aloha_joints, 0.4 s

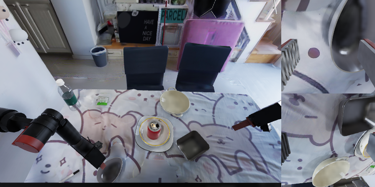R joints 38 80 -101 -95 43 -46 -75, 370 -406 178, 3 45 -89, -45 81 39, 70. L joints 15 63 4 -128 -79 75 -66, 258 173 73, -15 -23 -96, -54 -80 27, 53. Torso joints 522. Base. Head 0 49. Camera 108 0 671, 66 0 -75, 0 -100 0
[0.255, 1.091, 0.069, -2.225, -1.384, 1.310, -1.147, 0.76, 0.655, 1.404, -1.768, -1.664, 0.757, -0.804, -1.313, 1.00, 0.522, 0.000, 0.000, 0.000, 0.000, 0.849]

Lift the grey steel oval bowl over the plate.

[0.282, 1.086, 0.088, -2.225, -1.342, 1.297, -1.163, 0.46, 0.655, 1.404, -1.768, -1.664, 0.757, -0.804, -1.313, 1.00, 0.522, 0.000, 0.000, 0.000, 0.000, 0.849]
